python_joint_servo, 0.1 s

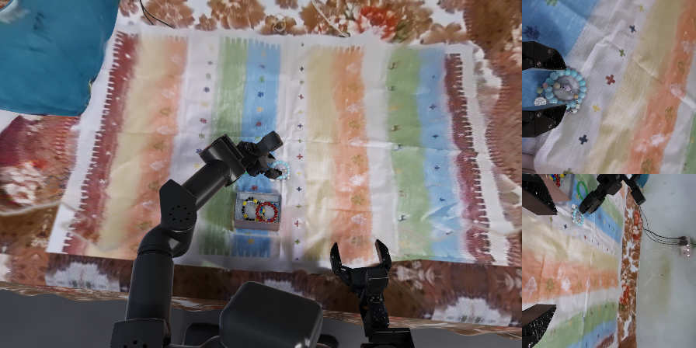R joints 45 -11 -6 -148 -10 25 3, 372 -227 198, 94 14 -30, 16 -99 3, 82. L joints -76 8 -103 -36 63 24 -32, 628 8 48, 27 -50 -82, -88 -48 1, 15. Camera 54 33 1357, 38 1 -92, 8 -100 2
right.servo_j([0.782, -0.185, -0.109, -2.580, -0.171, 0.433, 0.060])
right.gripper.move(0.082)
left.servo_j([-1.335, 0.141, -1.792, -0.632, 1.101, 0.425, -0.562])
left.gripper.move(0.015)

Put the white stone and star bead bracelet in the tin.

left.servo_j([-1.318, 0.122, -1.795, -0.591, 1.094, 0.407, -0.573])
left.gripper.move(0.017)
